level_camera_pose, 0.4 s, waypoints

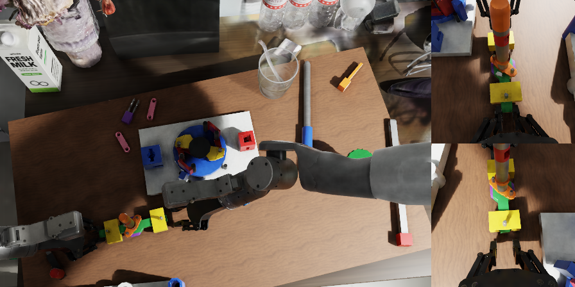R -77 956 164, -69 71 -16, -23 0 97, 24. L -237 959 127, 69 70 16, 23 0 -97, 16. Camera 1042, 0 95 32, 100 0 0
R481739291431571484477500597024 L441740282569570516523500403016

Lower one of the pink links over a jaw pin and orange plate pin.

R479739291431570484477500597023 L441740282569570516523500403006
